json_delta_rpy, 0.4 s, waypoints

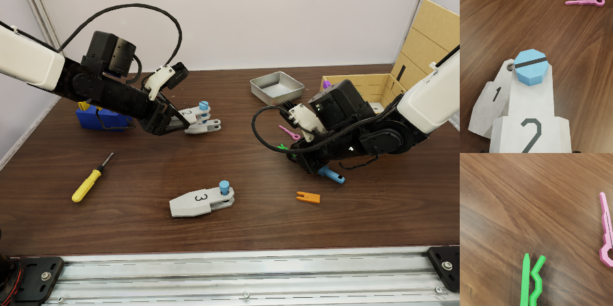R 269 -128 19, 60 40 -69, 61 -79 7, 22. L 323 131 87, 38 -67 -64, -87 -50 0, 49. Camera -215 10 454, 75 1 -66, -1 -100 -3

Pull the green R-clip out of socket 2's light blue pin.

{"right": {"position": {"x": -1.1, "y": 1.1, "z": -4.5}, "rotation": {"roll": 0.8, "pitch": -2.2, "yaw": 3.4}, "grip": 0.20}, "left": {"position": {"x": -0.1, "y": 0.0, "z": -0.1}, "grip": 0.06}}
